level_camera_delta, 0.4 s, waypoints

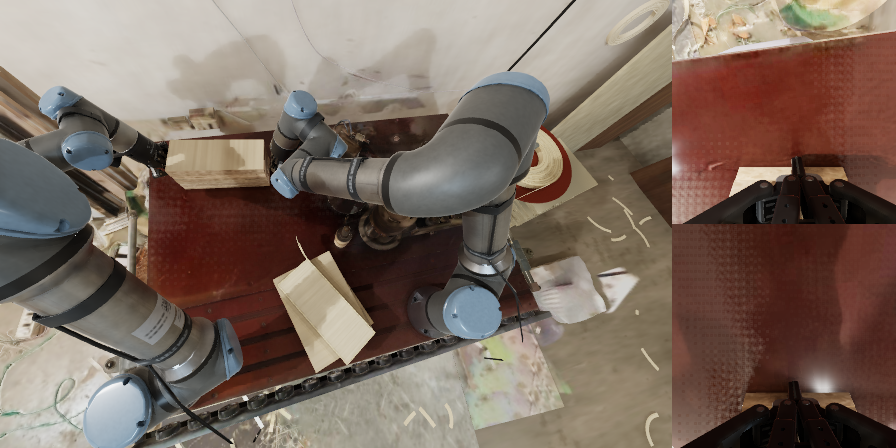R -142 759 465, -36 93 -4, 11 0 -99, 0. L -445 757 434, 36 93 4, -11 0 99, 0. Camera 776, 10 94 33, 99 -11 0

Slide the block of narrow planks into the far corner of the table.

R476499517500496501499 L482500508500497499500
